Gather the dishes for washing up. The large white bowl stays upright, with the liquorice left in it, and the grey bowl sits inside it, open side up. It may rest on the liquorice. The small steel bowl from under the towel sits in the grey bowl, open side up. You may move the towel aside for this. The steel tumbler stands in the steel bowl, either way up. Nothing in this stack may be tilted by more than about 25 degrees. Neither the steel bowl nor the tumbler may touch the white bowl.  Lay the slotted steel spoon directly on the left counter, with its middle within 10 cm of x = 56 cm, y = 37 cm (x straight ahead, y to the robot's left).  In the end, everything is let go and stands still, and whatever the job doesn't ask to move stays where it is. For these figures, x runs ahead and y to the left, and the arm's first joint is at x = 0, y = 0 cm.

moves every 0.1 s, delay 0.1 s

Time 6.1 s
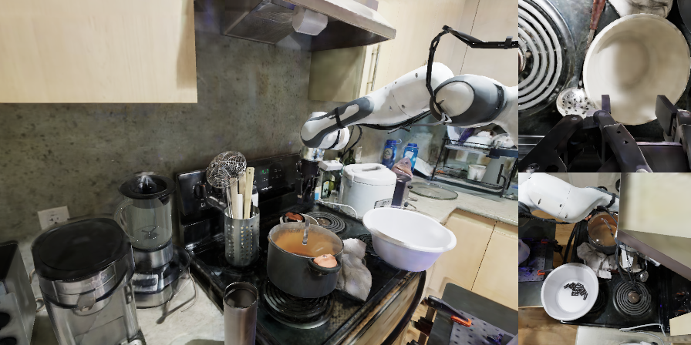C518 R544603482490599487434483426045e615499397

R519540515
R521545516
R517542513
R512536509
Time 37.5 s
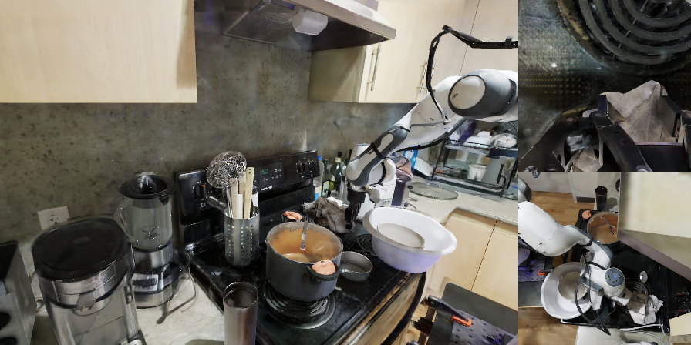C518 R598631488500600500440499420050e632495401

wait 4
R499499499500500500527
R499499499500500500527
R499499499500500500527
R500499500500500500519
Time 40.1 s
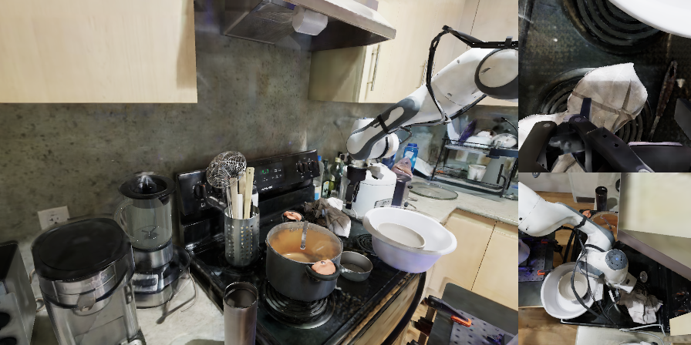C518 R591606482499600499452498413076e634483387

R467494416490461501490
R469501415490461501490
R477508425491465501469
R484512437492470501477
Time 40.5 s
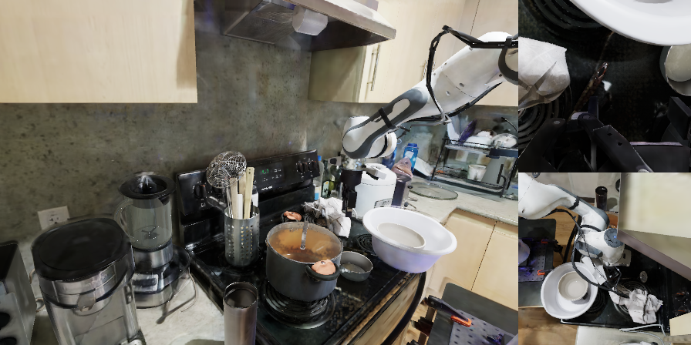C518 R580605459500599489489489401064e633478379

R493510456494478501473
R498507472496485501483
R500502486498492501493
R500498495499496501500
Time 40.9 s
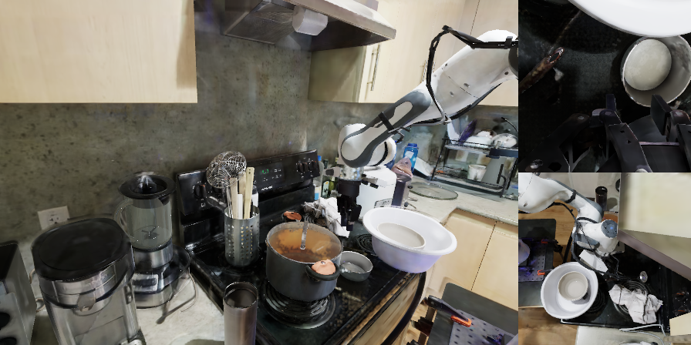C518 R577609444502598483512483402036e632476376

R499496499
R499495500
R499495501
R499495501
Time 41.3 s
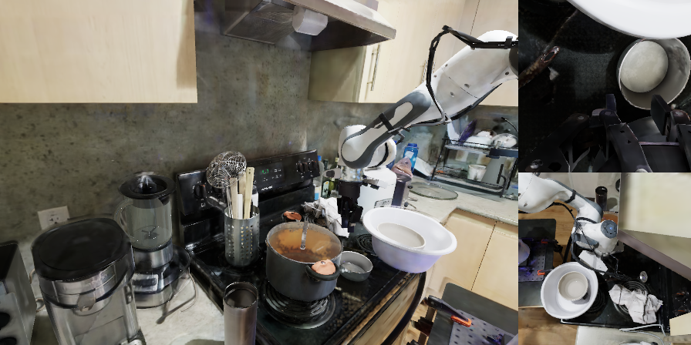C518 R577610444503598482514482403036e632476376

R499495501
R499495501
R499495501
R499495500
R499497500
hold
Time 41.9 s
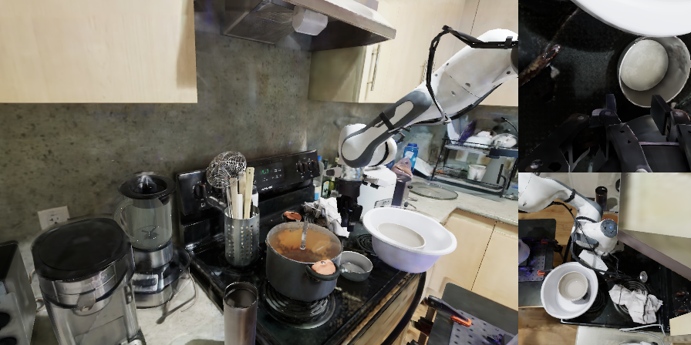C518 R576609444502598483514483403036e633476376

hold
hold
hold
R502507499
R503515499
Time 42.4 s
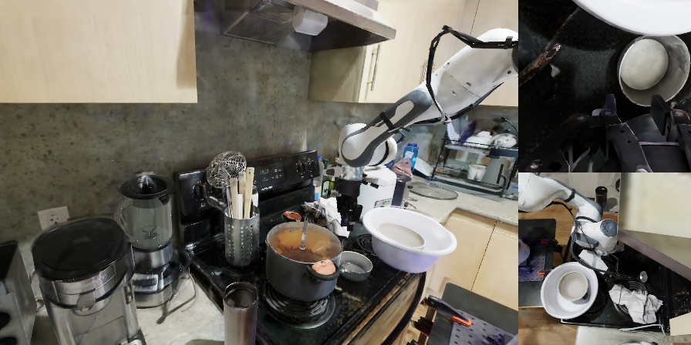C518 R576609444502598483514483403036e633476376

R504531498
R504545499
R504553500
R505555502
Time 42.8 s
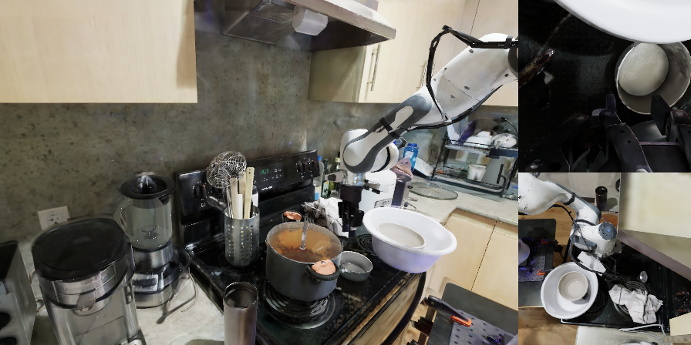C518 R578615442501598482514482403036e632477378

R504549504
R503542504
R502534505
R501529505502499498500
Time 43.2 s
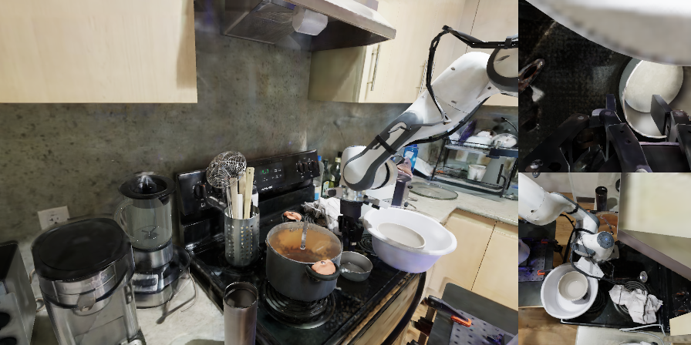C518 R579627440501598481513481403036e631481384

R501520505502499498500
R500514506502499498500
R500510506502500498500
R500508507503500498500
